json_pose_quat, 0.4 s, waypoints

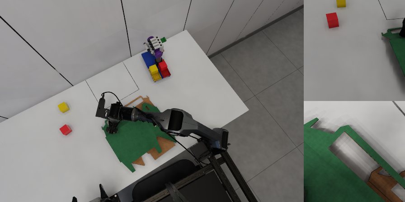R 369 83 66, 17 16 -97, 75 -66 3, 97. L 102 291 247, 84 -7 -54, -10 -99 -3, 100. Camera 79 19 1038, 27 -16 -95, -51 -86 0
{"right": {"position": [0.369, 0.083, 0.066], "rotation": [0.036, -0.903, -0.413, -0.113], "gripper": 0.097}, "left": {"position": [0.102, 0.291, 0.247], "rotation": [0.013, 0.875, -0.050, 0.481], "gripper": 0.100}}

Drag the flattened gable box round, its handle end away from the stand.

{"right": {"position": [0.335, 0.112, 0.072], "rotation": [0.064, -0.852, -0.508, -0.113], "gripper": 0.098}}
